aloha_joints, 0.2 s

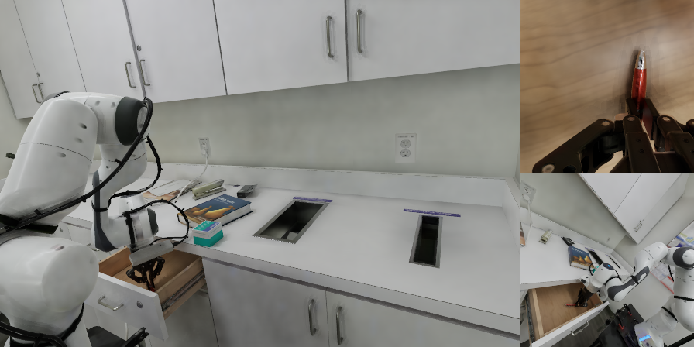R joints 13 37 18 -128 -32 161 -10, 415 307 -138, -2 1 -100, -93 37 2, 12. Camera -157 -551 497, 82 50 -28, 48 -87 -12
[0.226, 0.653, 0.323, -2.238, -0.561, 2.806, -0.181, 0.14]

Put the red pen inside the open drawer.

[0.249, 0.653, 0.300, -2.234, -0.578, 2.808, -0.160, 0.40]
